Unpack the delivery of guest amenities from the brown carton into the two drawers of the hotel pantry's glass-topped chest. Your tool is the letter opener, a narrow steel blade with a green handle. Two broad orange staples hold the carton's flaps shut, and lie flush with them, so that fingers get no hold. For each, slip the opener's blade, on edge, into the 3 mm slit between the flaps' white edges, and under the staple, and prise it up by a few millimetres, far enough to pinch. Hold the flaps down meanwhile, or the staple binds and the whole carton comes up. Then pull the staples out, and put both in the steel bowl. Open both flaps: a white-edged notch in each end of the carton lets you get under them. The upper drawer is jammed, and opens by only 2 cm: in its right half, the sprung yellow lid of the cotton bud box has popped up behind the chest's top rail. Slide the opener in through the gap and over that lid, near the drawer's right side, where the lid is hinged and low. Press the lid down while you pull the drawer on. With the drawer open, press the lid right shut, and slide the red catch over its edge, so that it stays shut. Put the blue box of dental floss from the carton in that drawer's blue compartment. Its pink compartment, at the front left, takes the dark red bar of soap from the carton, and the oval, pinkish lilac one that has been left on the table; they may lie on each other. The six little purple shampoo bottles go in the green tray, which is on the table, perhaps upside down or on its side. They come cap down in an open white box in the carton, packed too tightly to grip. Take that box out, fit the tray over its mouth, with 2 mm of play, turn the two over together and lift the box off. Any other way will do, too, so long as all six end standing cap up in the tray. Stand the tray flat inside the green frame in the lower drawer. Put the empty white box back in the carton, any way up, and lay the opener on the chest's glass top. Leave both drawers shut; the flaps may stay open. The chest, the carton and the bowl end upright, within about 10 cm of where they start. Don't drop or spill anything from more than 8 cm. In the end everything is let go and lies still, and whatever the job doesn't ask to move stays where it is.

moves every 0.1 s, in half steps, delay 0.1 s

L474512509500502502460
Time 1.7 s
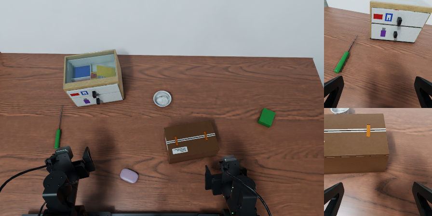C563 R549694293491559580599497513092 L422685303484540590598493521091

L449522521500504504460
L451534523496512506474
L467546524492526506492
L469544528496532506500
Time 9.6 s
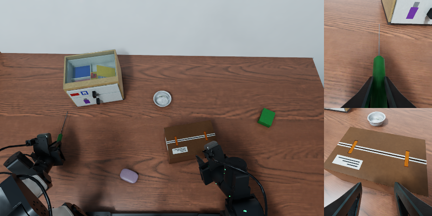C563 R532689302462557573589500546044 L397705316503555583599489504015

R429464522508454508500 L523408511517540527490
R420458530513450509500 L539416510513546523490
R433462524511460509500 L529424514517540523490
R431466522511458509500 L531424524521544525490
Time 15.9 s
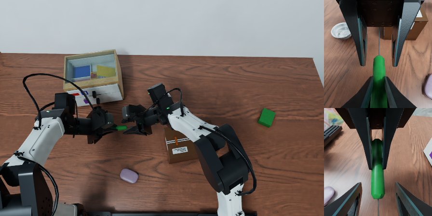C563 R462685326410540483480498598044 L457684323577561519522503402015

hold
hold
R500500498500500500460
R500500498500500500460
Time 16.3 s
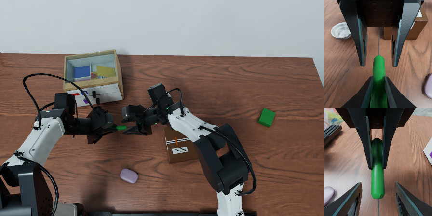C563 R462686326410541483480498598044 L456684323577561519522503402015

R500500498500500500479
R500498498500500500485
R500498498500500500485
R500498498500500500485
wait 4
L498500500500498500540
L500500500500498500540
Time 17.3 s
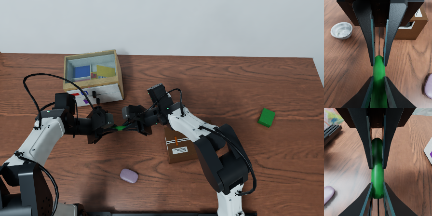C563 R462686325410541483480499598015 L457684323577561519522503402020

R500496500 L500500498500500498529
R500492506 L500500496
R500490506 L500500496
R500490506 L500500496
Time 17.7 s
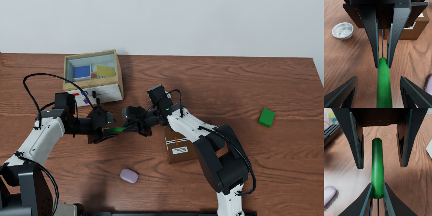C563 R462687324411541482480500598015 L456684324577561519522503403055

R500490506 L502500496
R500492506 L500500494484496493500
R500492504 L496500494469492488500
R498490504 L494498500461488484500
R498492502 L488496509459484482500
R498492502 L488494509457482482500
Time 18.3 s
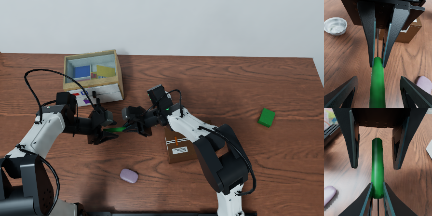C563 R462687324411541482480500598015 L457684322579560511524486404055

R498492502 L490494509457480482500
R498492502 L492494508457480482500
R498492502 L492494508455478482500
R498492502 L493496510455478480500
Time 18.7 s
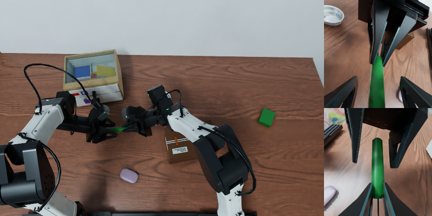C563 R462687324411541482480500598015 L456684322583556505529464411055

R498494502 L492498508455478480500
R500496500 L494498508455478482500
R500496500 L496496508453478483500
L497496510453476483500
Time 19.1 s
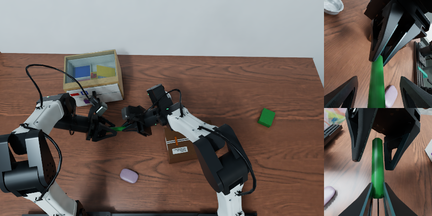C563 R462686325411541482480499598015 L456684322587548500532441426055

L495498510453476485500
L494498508451474485500
L496498508451476485500
L496498508449474485500
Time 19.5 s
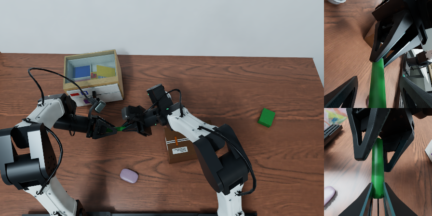C563 R462686325411541482480499598015 L456683323591540498534421449055

L497500510449474485500
L496498508447474485500
L498500506445474485500
L498502504445474485500
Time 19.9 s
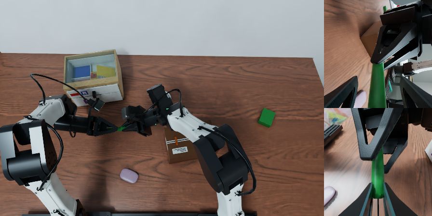C563 R462686325411541482480499598015 L456683323594534499533410470055

L500502502445474485500
L498506500457480488500
L498510496470488492500
L496512496480492495500
